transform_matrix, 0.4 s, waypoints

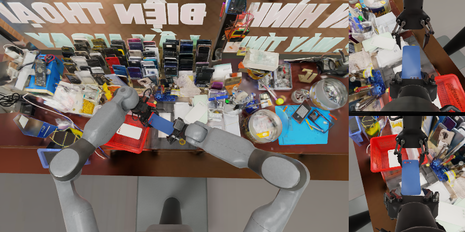R 510 5 149, 17 38 -91, 90 -43 -1, 89. L 555 89 143, -19 -38 -91, -90 44 0, 70. Camera 347 -19 1275, 20 0 -98, 1 -100 0
right matrix: 0.393 0.903 0.175 0.510 0.818 -0.430 0.382 0.005 0.420 -0.007 -0.908 0.149; gripper: 0.089
left matrix: -0.399 -0.897 -0.189 0.555 -0.813 0.441 -0.379 0.089 0.424 0.002 -0.906 0.143; gripper: 0.070

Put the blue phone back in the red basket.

right matrix: 0.461 0.860 0.219 0.507 0.782 -0.511 0.357 -0.020 0.419 0.006 -0.908 0.157
left matrix: -0.398 -0.898 -0.189 0.552 -0.814 0.441 -0.379 0.108 0.423 0.003 -0.906 0.144; gripper: 0.030
